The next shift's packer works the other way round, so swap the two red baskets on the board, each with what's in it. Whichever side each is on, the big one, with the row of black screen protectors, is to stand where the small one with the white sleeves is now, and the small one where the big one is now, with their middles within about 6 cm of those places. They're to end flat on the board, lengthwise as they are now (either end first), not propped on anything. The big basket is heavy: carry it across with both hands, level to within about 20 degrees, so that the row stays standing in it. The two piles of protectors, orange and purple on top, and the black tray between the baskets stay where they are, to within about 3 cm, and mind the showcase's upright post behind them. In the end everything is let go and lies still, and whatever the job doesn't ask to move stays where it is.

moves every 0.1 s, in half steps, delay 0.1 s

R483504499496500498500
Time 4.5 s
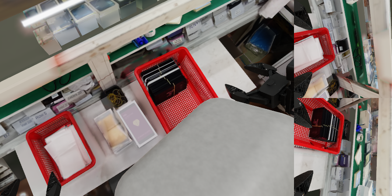C573 R570661323445559560574501567093e623619202 L421661246485558580598498520092e488622134

R467508501494500500500
R440504503489498500500e532526563
R432508502484500497500e528548592
R426504501483496495495
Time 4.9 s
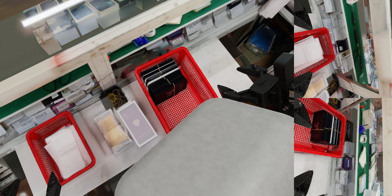C573 R563665322448565555576506565093e625624211 L421661246485558580598498520092e488622134

R425502503484498496495
R423494508486498498492e459588659
R419494507483500499494e509526663
R428508500474500494491e554474666
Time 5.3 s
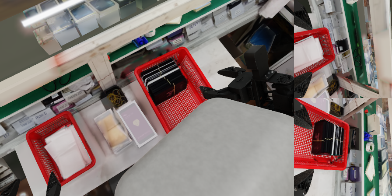C573 R549667321449573546575511565087e622639235 L421661246485558580598498520092e488622134

R421514491468500493494e567444674
R422522480463502489491e556436671
R428534474462502486493e526448654
R434536470475498487490e490478606
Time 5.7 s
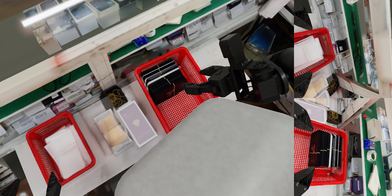C573 R535668320451580535577520561078e628634259 L421661246485558580598498520092e488622134

R434524476490496493492
R432514476496498500489
R431512477497498501492
R433514474500498500490e457524525
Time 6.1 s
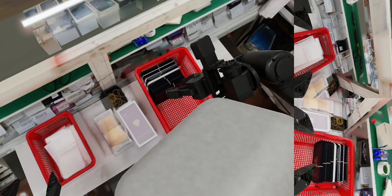C573 R522673315455585528577522560066e623634273 L421661246485558580598498520092e488622134

R432514476500500500493e456522523
R434514470500498500490
R434512470499498502493
R435512468499500502490
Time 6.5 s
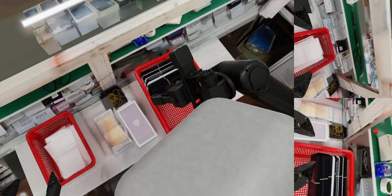C573 R509676310455585528577522560056e614640276 L421661246485558580598498520092e488622134

R438512467500500500493e452520510
R437512465500498500491e453516513
R439514465500498500494
R437512465497500501493
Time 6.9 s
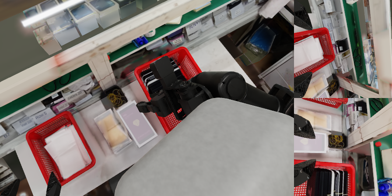C573 R496678304454585528577522560046e603645277 L421661246485558580598498520092e488622134

R439512465
R439512465500498500495e448514500
R439514463e449510502
R441512466
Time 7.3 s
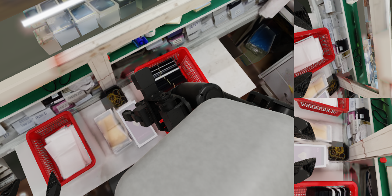C573 R484681297454585527577523560040e592649275 L421661246485558580598498520092e488622134

R439512465
R439512465
R441514466
R441514466e451500503
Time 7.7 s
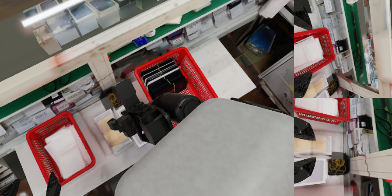C573 R472684290454585527577523560039e581651273 L421661246485558580598498520092e488622134

R439512465e451496508
R439512465
R439512463
R441514464
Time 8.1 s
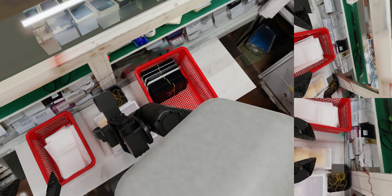C573 R460686283454585527577523560039e570651273 L421661246485558580598498520092e488622134

R441514466e448490504
R463508480e469488522
R469510485
R466516483
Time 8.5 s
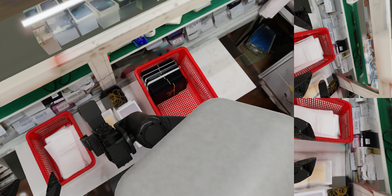C573 R450689278454585527577523560039e562650272 L421661246485558580598498520092e488622134

R466516479
R481508490e481488518
R485510494e487486525
R487516499
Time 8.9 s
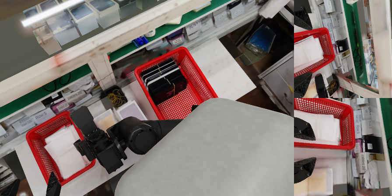C573 R444691274454585526577523560039e557649273 L421661246485558580598498520092e488622134

R489518495
R489510495
R491508496e490490519
R490508498e490486524
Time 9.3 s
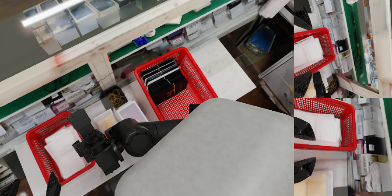C573 R442694273454585526577523560039e555648274 L421661246485558580598498520092e488622134

R493510501
R496510500
R493508497
R494504498e491490516
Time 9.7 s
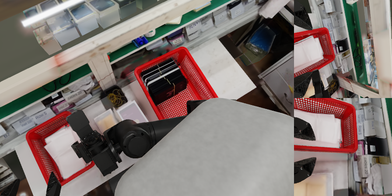C573 R441696273454585527577523560039e554646276 L421661246485558580598498520092e488622134

R496500498e495490517
R500500504
R501502503
hold
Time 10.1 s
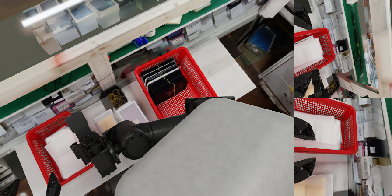C573 R440696272454585527577523560039e553645278 L421661246485558580598498520092e488622134

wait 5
R496518505500502500500
R494536508
R493548501
R492554492
R495542491501500498485
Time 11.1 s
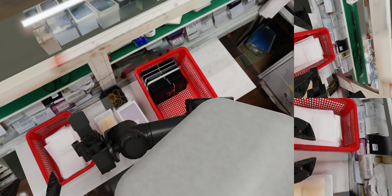C573 R439704274454584527577523559039e553645277 L421661246485558580598498520092e488622134

R499526493501500498485
R495508496502498501465
R495500496500500500472
R497498497500500500484
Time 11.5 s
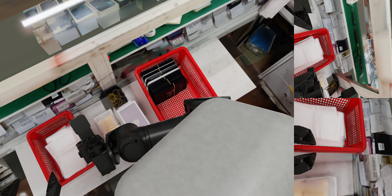C573 R439709273455585528578522559011e552645278 L421661246485558580598498520092e488622134

R498496499
hold
R497496501
R498476499
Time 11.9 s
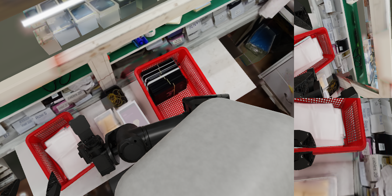C573 R439709273455585528577522559004e551644279 L421661246485558580598498520092e488622134

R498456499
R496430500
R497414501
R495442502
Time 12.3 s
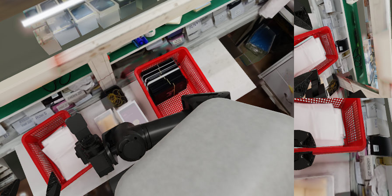C573 R439699273456585528578521559004e551643281 L421661246485558580598498520092e488622134

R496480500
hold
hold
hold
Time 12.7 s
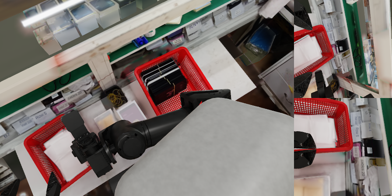C573 R438694273454585528577522559000e550642282 L421661246485558580598498520092e488622134

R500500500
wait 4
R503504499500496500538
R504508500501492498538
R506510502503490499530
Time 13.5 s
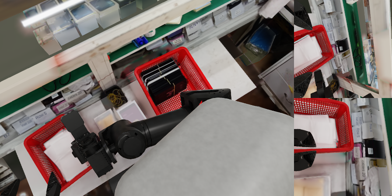C573 R439694273454585527576522561016e550642282 L421661246485558580598498520092e488622134

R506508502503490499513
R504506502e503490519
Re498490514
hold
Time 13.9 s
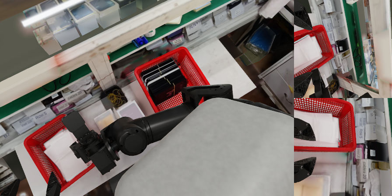C573 R439696273454585525573520565038e551641285 L421661246485558580598498520092e488622134

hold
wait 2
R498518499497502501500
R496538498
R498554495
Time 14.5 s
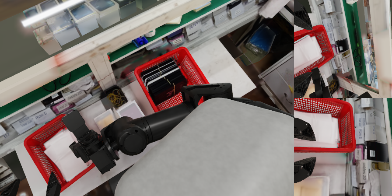C573 R439698273453585525573521565038e551640285 L421661246485558580598498520092e488622134

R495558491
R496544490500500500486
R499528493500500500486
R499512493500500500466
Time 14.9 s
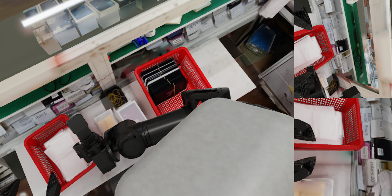C573 R438707273453585525574521564032e550642283 L421661246485558580598498520092e488622134

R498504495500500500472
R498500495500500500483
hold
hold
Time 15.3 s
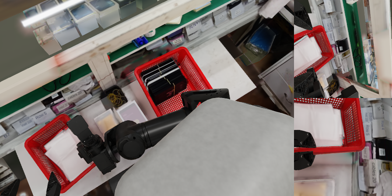C573 R438708272453585525574521564004e550642282 L421661246485558580598498520092e488622134

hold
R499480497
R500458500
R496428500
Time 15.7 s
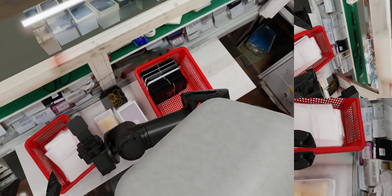C573 R438706271454585525574521564004e550642282 L421661246485558580598498520092e488622134

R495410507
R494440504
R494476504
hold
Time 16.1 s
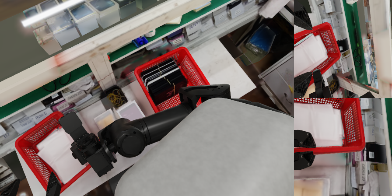C573 R438694272453585525574521564004e549640285 L421661246485558580598498520092e488622134

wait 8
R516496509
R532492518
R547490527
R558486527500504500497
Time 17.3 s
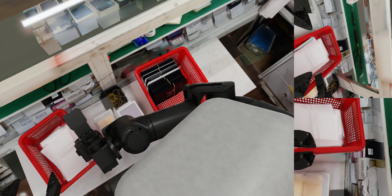C573 R442693274453585525574521564004e554640287 L421661246485558580598498520092e488622134

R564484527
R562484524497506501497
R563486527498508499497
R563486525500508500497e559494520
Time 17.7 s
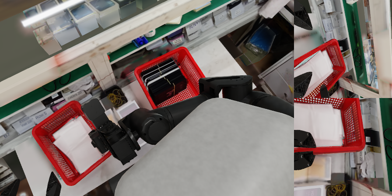C573 R455689281455585527576521562004e565641292 L421661246485558580598498520092e488622134

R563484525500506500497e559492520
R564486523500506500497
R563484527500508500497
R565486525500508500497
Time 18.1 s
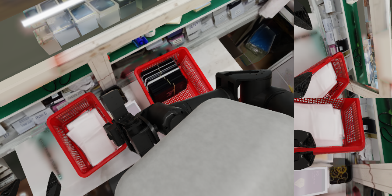C573 R468686286456585530579520558004e577639295 L421661246485558580598498520092e488622134

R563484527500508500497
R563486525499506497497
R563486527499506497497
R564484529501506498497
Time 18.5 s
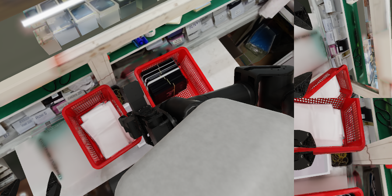C573 R481683292459585532582520554004e590636297 L421661246485558580598498520092e488622134

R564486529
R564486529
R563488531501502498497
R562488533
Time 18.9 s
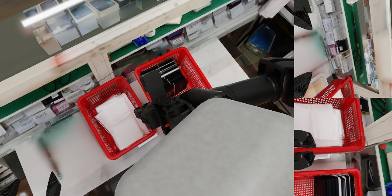C573 R494680299460586533583519552004e603629299 L421661246485558580598498520092e488622134

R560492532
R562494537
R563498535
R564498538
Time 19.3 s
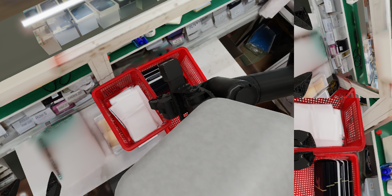C573 R507678306460586533583518552004e617618299 L421661246485558580598498520092e488622134

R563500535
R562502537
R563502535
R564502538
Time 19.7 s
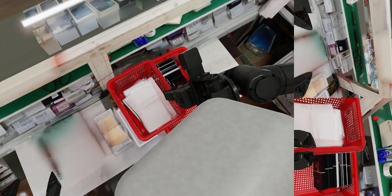C573 R519677313460585533583519552004e629605297 L421661246485558580598498520092e488622134

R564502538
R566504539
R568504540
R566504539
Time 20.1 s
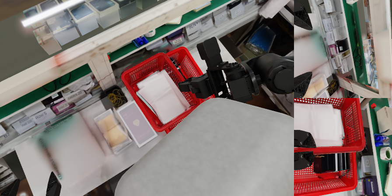C573 R531677321460585533583519553004e638590292 L421661246485558580598498520092e488622134

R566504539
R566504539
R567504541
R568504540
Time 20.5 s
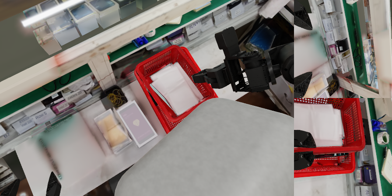C573 R544677328460585533583519552004e642578287 L421661246485558580598498520092e488622134

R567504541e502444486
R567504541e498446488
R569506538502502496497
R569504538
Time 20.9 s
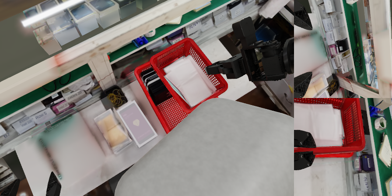C573 R556677336460585533583519552004e643568283 L421661246485558580598498520092e488622134

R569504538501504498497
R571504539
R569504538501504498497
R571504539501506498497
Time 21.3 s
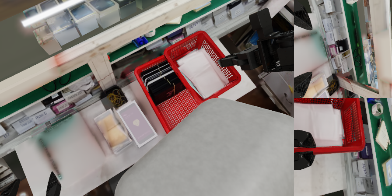C573 R569677344461585534584518551004e643562281 L421661246485558580598498520092e488622134

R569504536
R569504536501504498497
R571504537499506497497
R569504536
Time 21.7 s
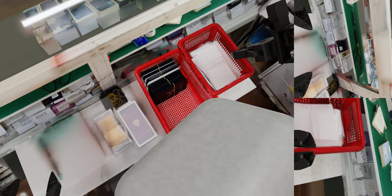C573 R582677351462585536585518549004e643559279 L421661246485558580598498520092e488622134

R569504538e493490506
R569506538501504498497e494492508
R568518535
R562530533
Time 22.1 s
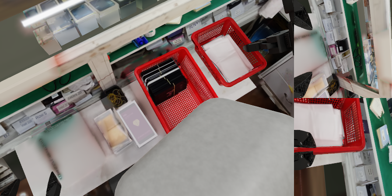C573 R595678358463586536587517547004e642559281 L421661246485558580598498520092e488622134

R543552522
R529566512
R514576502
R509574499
